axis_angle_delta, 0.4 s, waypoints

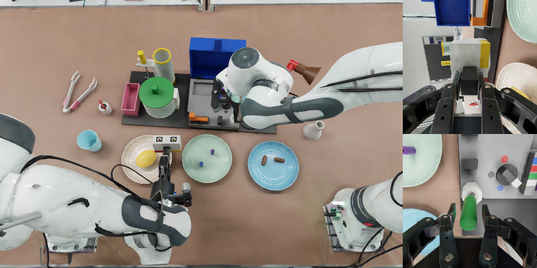R 332 -104 127, 0 -7 -100, 100 -7 1, 42. L 167 159 148, 97 -1 -26, -26 0 -97, 22. Camera -81 26 1034, 34 1 -94, 0 -100 -1

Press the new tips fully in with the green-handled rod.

right position: 0.3 -0.1 1.9; rotation: 0.57 -0.80 -0.19 0.5
left position: 0.0 0.0 0.0; rotation: 0.36 -0.93 -0.09 0.1; gripper: 0.0
